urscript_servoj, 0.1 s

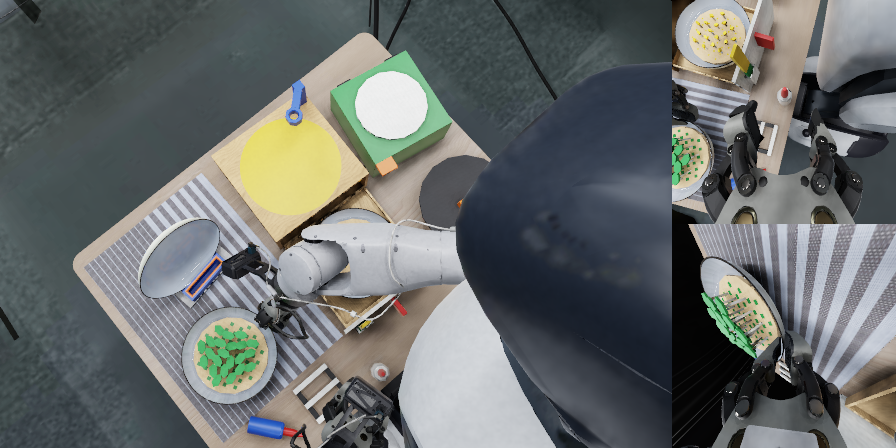R joints -64 -104 42 -55 -35 30 48, 288 217 43, -1 57 -82, 0 -82 -57, 4. L joints 148 -48 -88 -127 104 -35 2, 66 155 132, 18 -69 -70, -97 -26 0, 65. Camera 176 135 1134, 15 -13 -98, -65 -76 0
servoj([-1.1123, -1.8200, 0.7342, -0.9663, -0.6106, 0.5297, 0.8357]) # right
rq_move(246) # right
servoj([2.5807, -0.8310, -1.5410, -2.2080, 1.8138, -0.6106, 0.0378]) # left
rq_move(118) # left

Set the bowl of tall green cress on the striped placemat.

servoj([-1.1073, -1.8295, 0.7391, -0.9315, -0.6077, 0.5061, 0.8172]) # right
rq_move(255) # right
rq_move(116) # left
